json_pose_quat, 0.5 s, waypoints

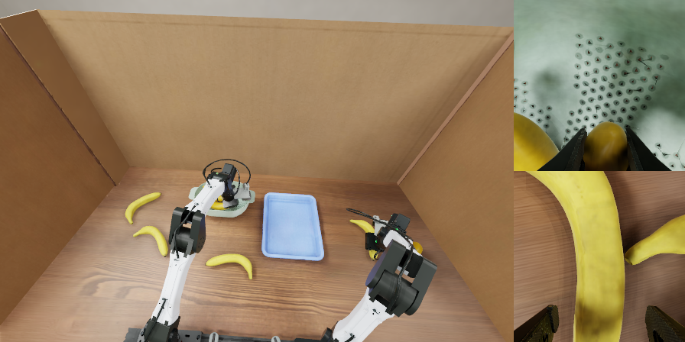R 371 -516 48, 36 -24 -90, -20 -96 17, 57. L 538 111 49, 23 -18 -96, -95 -26 -18, 25. Camera -49 -19 901, 69 3 -72, 6 -100 2
{"right": {"position": [0.371, -0.516, 0.048], "rotation": [0.105, 0.972, -0.084, 0.193], "gripper": 0.057}, "left": {"position": [0.538, 0.111, 0.049], "rotation": [0.002, -0.780, 0.609, -0.147], "gripper": 0.025}}

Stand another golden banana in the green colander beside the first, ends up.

{"right": {"position": [0.382, -0.522, 0.023], "rotation": [0.108, 0.971, -0.091, 0.191], "gripper": 0.058}, "left": {"position": [0.543, 0.111, 0.050], "rotation": [0.005, -0.778, 0.609, -0.155], "gripper": 0.000}}
